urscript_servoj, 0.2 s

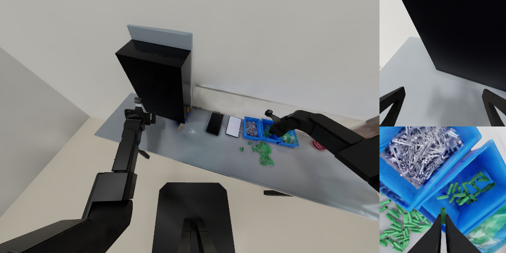R joints -25 49 40 -65 -40 26 57, 521 -437 81, 15 -2 -99, 56 -82 10, 5. L joints 6 -9 1 86 -1 1 -34, 608 288 146, 84 13 -53, 4 -98 -18, 99. Torso joints 0. Base. Camera 219 27 655, 51 0 -86, 0 -100 0
servoj([-0.4289, 0.8595, 0.6909, -1.1313, -0.7037, 0.4594, 0.9870]) # right
rq_move(243) # right
servoj([0.1006, -0.1620, 0.0101, 1.4938, -0.0192, 0.0156, -0.5939]) # left
rq_move(2) # left
set_torso([0.000])
set_base([0.000, 0.000, 0.0000])

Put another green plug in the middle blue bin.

servoj([-0.4863, 0.8220, 0.7411, -0.9855, -0.6263, 0.5362, 0.8883]) # right
rq_move(255) # right
rq_move(3) # left
set_base([0.000, 0.000, 0.0002])
